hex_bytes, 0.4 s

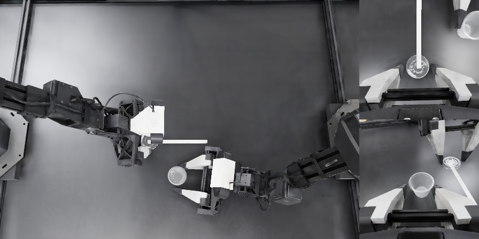R -3 772 83, -93 35 13, 15 2 99, 45. L -90 775 181, 42 91 1, 1 0 -100, 55. Camera 789, -1 96 29, 100 1 0

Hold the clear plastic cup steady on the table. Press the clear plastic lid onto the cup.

8058017F78057F57F671A8087FF7FE7FB80D7FB491
